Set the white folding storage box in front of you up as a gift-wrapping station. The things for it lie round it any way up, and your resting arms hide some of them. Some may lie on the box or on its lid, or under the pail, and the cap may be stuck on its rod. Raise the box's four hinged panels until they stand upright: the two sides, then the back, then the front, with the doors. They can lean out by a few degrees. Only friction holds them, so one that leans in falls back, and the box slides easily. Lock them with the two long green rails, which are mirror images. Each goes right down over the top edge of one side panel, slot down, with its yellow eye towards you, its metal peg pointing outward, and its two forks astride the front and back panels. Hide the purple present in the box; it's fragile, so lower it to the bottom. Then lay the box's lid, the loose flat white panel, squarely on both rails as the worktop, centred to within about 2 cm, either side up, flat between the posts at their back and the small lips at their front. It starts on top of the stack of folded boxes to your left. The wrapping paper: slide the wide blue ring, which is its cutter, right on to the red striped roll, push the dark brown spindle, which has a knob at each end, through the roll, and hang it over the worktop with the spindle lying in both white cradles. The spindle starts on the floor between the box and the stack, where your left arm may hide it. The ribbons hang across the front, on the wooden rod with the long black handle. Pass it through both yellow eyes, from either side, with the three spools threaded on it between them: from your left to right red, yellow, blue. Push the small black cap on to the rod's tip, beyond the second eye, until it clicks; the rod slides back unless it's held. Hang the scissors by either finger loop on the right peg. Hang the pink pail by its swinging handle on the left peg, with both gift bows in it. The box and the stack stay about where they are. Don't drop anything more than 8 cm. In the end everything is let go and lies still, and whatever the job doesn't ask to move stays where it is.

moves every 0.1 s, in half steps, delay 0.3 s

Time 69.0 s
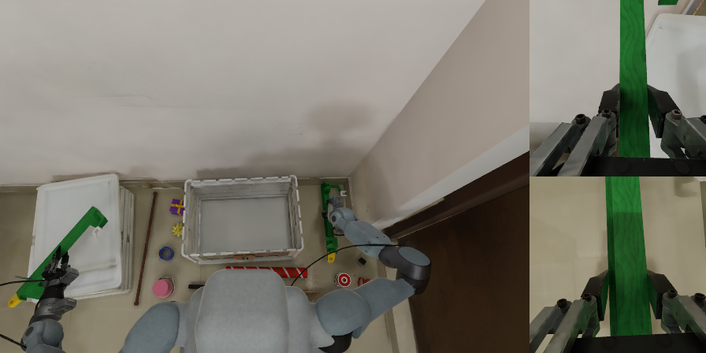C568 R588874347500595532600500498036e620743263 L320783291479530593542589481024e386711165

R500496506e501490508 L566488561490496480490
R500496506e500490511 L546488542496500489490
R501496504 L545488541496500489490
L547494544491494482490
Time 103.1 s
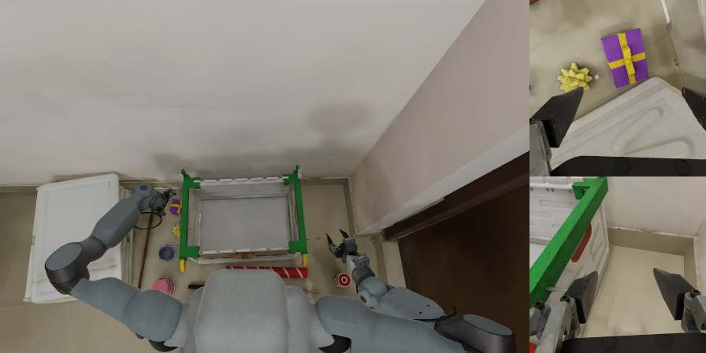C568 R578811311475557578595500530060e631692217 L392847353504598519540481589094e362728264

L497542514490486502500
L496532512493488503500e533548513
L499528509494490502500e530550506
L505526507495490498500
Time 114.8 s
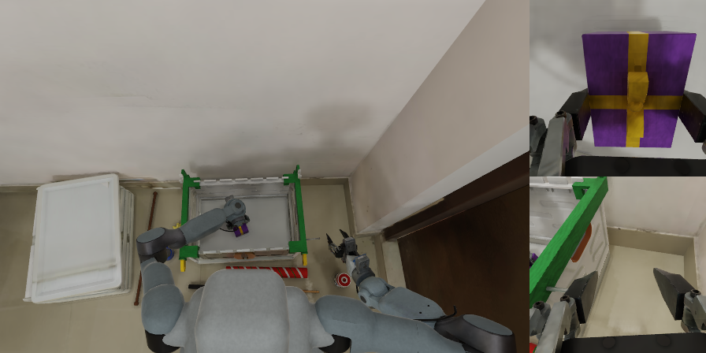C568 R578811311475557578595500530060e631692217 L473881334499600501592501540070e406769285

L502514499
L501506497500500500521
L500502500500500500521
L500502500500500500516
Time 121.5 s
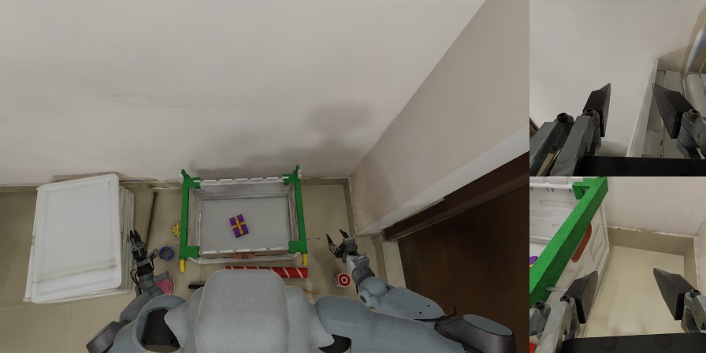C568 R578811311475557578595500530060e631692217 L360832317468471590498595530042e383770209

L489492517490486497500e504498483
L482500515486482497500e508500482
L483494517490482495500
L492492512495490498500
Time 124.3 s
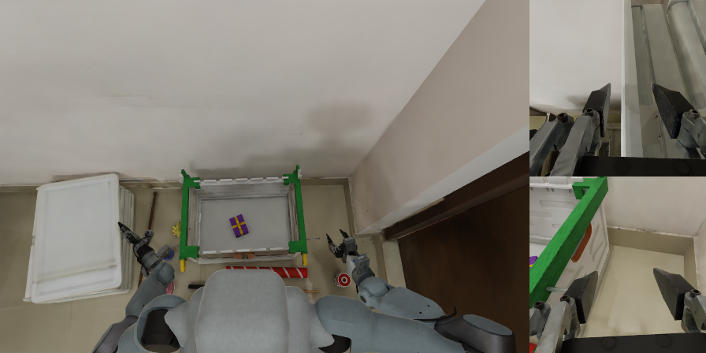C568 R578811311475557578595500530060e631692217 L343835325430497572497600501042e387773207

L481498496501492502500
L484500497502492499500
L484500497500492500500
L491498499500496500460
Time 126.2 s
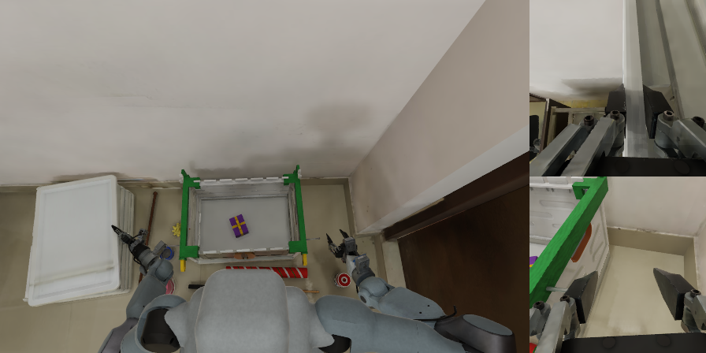C568 R578811311475557578595500530060e631692217 L337829321423499564498600500015e388772202

L522456440500522500490
L514464463501516502490
L519466465503518501490
L528460455504524500490e491430465
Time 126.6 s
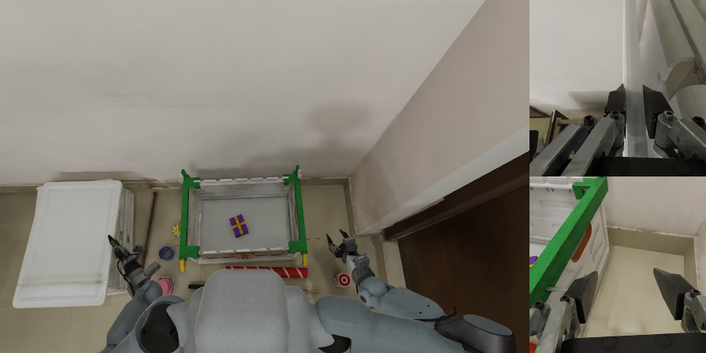C568 R578811311475557578595500530060e631692217 L342818306436500577500600500015e382754186

L530462444501526502490e491420465
L534468444501526502490
L545470449503530501490
L537478462502526499490
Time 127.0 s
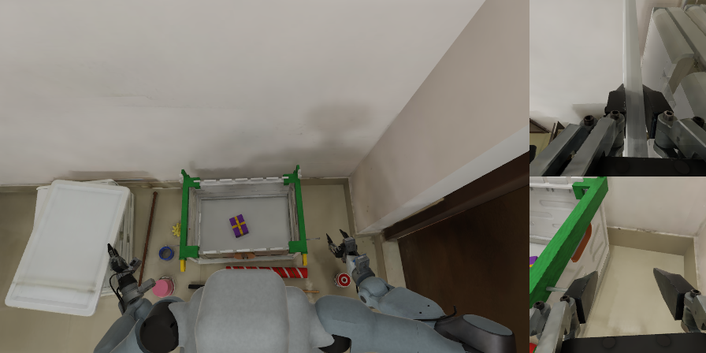C568 R578811311475557578595500530060e631692217 L346813297448500585501600501015e379740179

L538484464501526502490
L550484464501532504490
L539490473501524502490
L541496472500522500490e507484489
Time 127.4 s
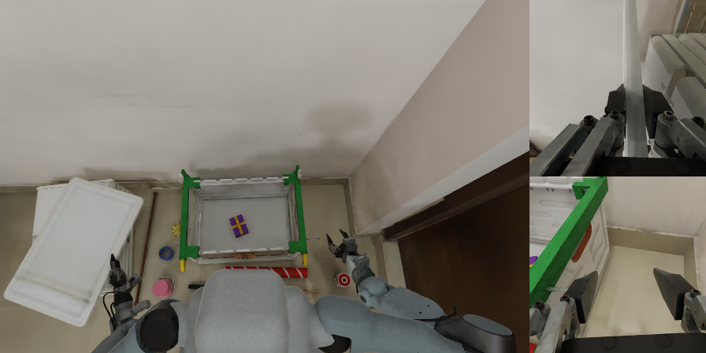C568 R578811311475557578595500530060e631692217 L354809287465500594502600501015e376727177

L556492468503530501490e510486486
L538492475503522501490
L533494475501522502490
L555492471503530501490e502490495
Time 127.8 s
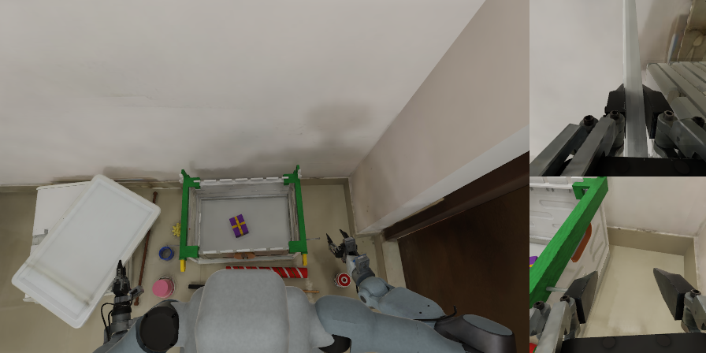C568 R578811311475557578595500530060e631692217 L365808280485500599502600500015e375721177

L542496476502524499490e515498484
L533494475503520501490
L550490473503530501490
L543492479502524499490
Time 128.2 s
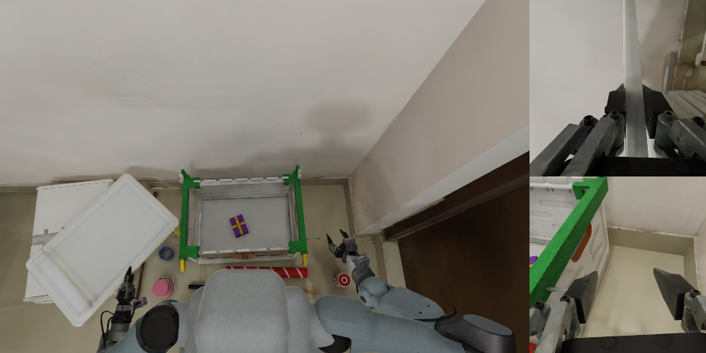C568 R578811311475557578595500530060e631692217 L375808274504500600502600499015e375719176

L542496480502520499490e515502484
L560492477502526499490e519506478
L545492483503522501490
L547490493504520500490
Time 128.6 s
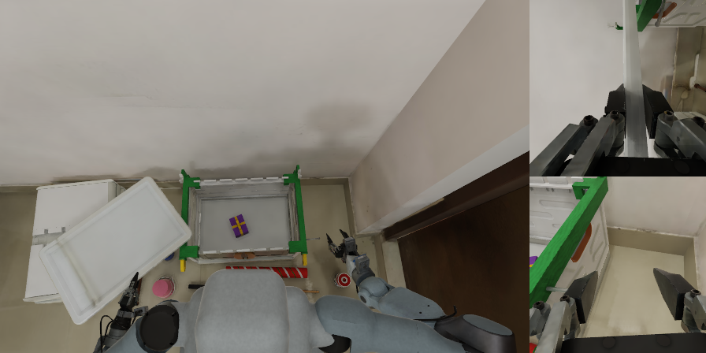C568 R578811311475557578595500530060e631692217 L384808269522500598502600499015e374718177

L564490495504522499490e503504497
L576490497504524499490e508506493
L542488503504512499490
L541488512504510499490
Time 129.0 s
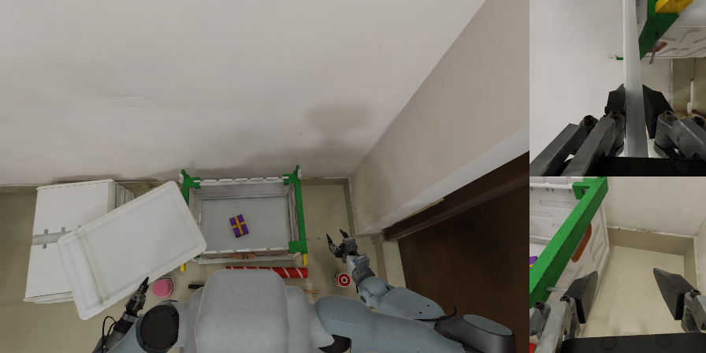C568 R578811311475557578595500530060e631692217 L395808264538501592501600498015e376719175

L561490515504512499490
L579490517504516499490e508510493
L552488514504510499490e513510489
L549486518504508499490
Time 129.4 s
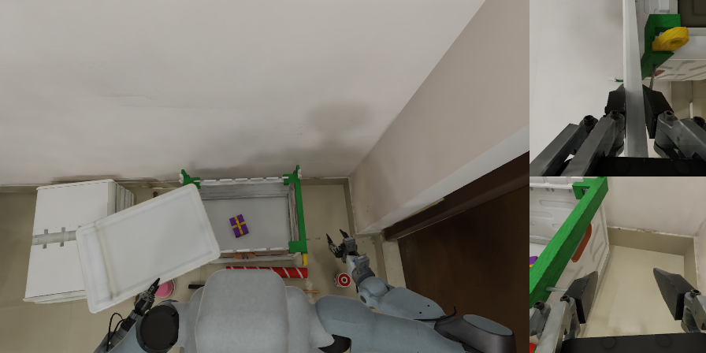C568 R578811311475557578595500530060e631692217 L405809264548501588501600498015e377720174

L563488519504510499490
L580486519506514498490
L553486516506510498490
L551486517503510497490
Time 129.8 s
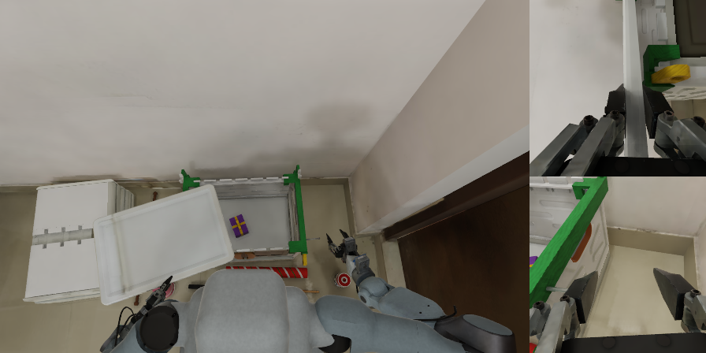C568 R578811311475557578595500530060e631692217 L417809266555502584500600498015e378721173

L564490516501512497490
L579486517504514499490e501520504
L553484516506508498490e504516500
L551484517505508496490
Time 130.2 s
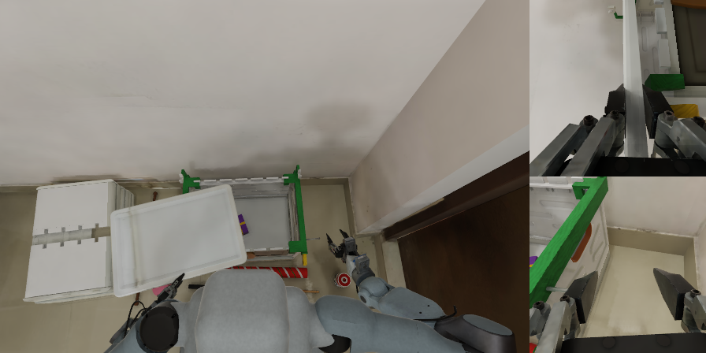C568 R578811311475557578595500530060e631692217 L429809268561502579500600498015e377723175

L565490518503510497490
L578486520503514497490
L552482514506508498490
L553484516506506498490
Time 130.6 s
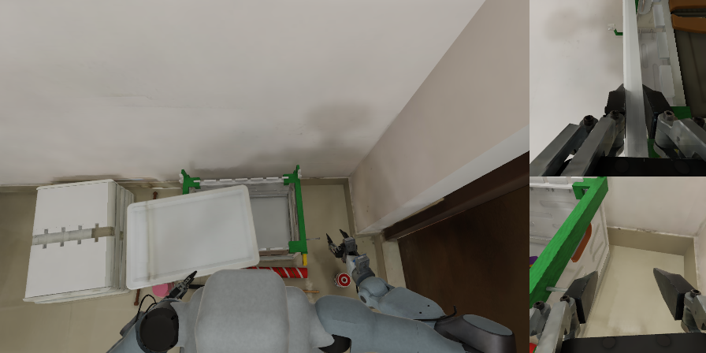C568 R578811311475557578595500530060e631692217 L440810271567502575500600498015e377726176

L565490520503508497490
L575484523503510497490
L574482526503506497490
L576482525505504496490
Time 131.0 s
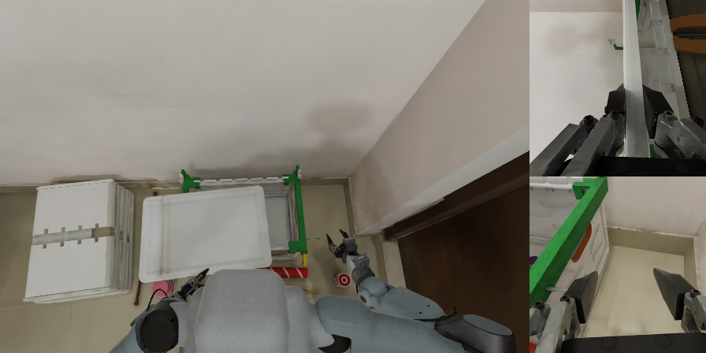C568 R578811311475557578595500530060e631692217 L450810273571502571500600498015e377730177

L564482523505504496490
L559484527
L559486525
L555482522
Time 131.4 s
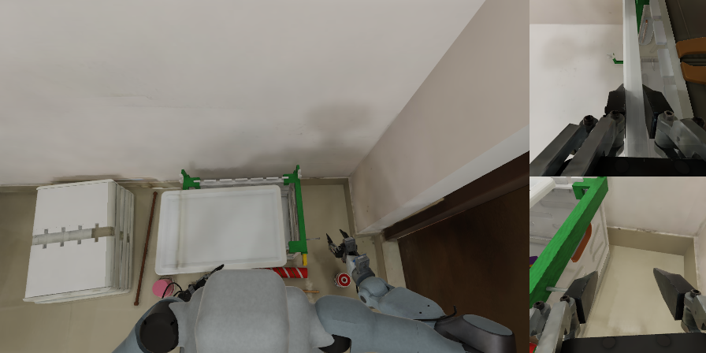C568 R578811311475557578595500530060e631692217 L466810277574502567500600498015e380738177

L539482517
L532482516
L529486515e503518507
L526484514e503516507
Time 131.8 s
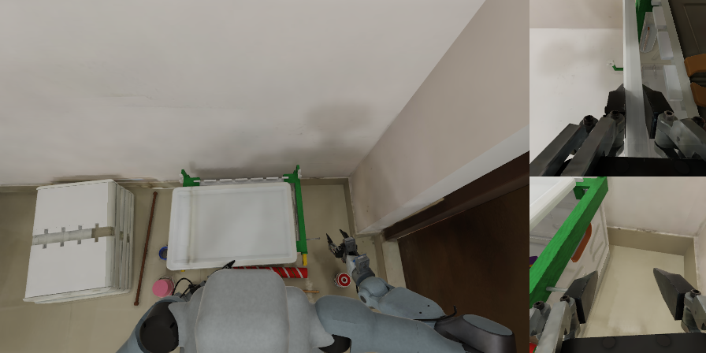C568 R578811311475557578595500530060e631692217 L476810281575501566500600498015e383745177

L523484510
L519484510
L519484510
L519484510
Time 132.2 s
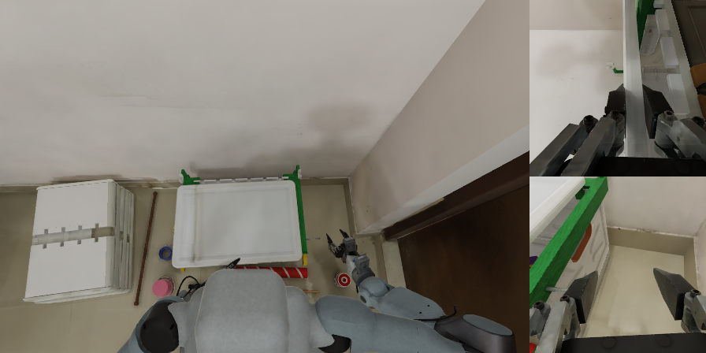C568 R578811311475557578595500530060e631692217 L480810283575501566500600498015e384748178

L518484508
L514484508
L508486505
L504486505
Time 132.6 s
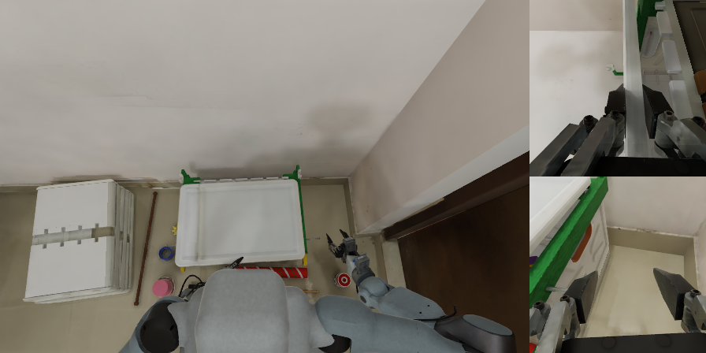C568 R578811311475557578595500530060e631692217 L484810284575501566500600498015e386750178

L503486503
L503486503
L503486503
L503486503
L503486503
L503488503
L501492504
L501494502
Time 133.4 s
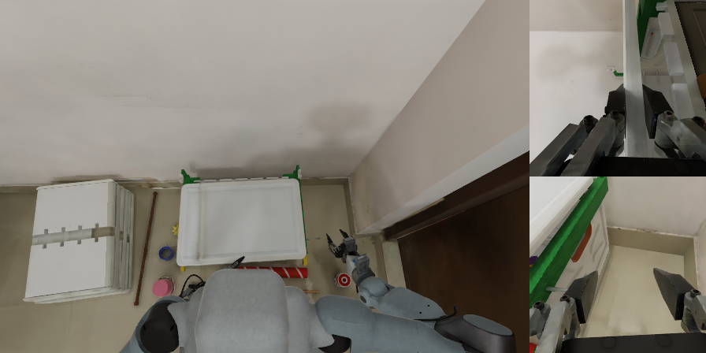C568 R578811311475557578595500530060e631692217 L485810284575501566501600498015e387751178

L500496500
hold
hold
hold
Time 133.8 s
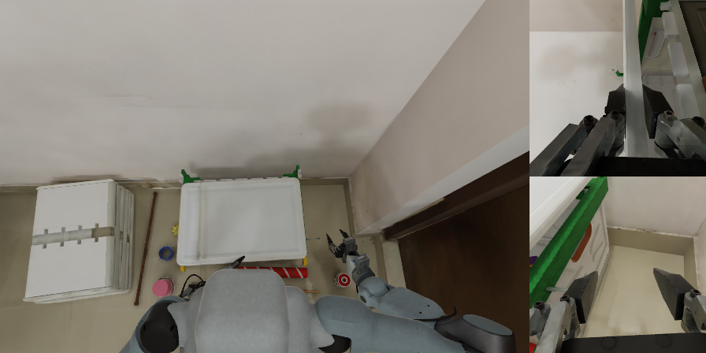C568 R578811311475557578595500530060e631692217 L485809285575500566501600499015e387751178

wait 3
L501504513
L501510525
L500516534
L499518532499502498490
L501516530
L500514528
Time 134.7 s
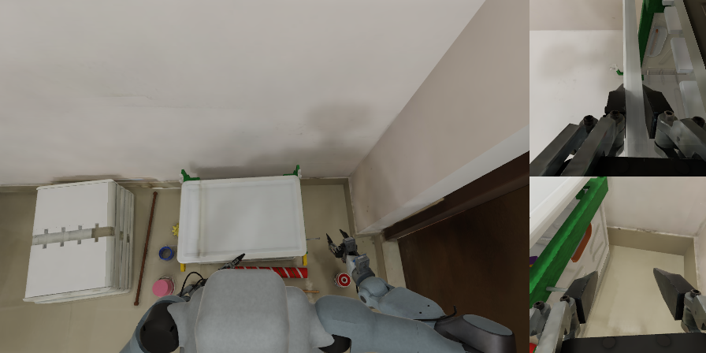C568 R578811311475557578595500530060e631692217 L485809288575499566501600500015e387754179

L500512522
L499514509
L501518502
L500520500
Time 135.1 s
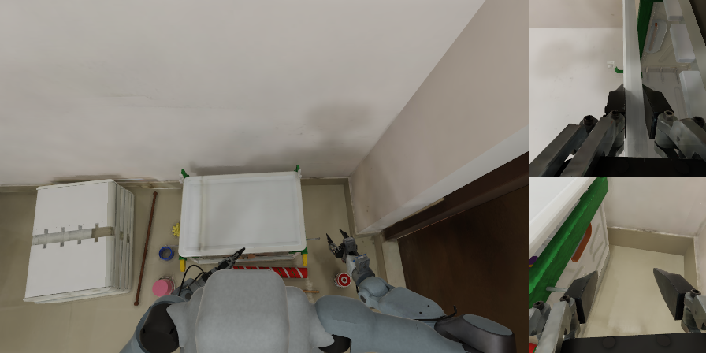C568 R578811311475557578595500530060e631692217 L485812294575498566502600500015e388758183

L500512500
L500514500
L501516497
L501516497
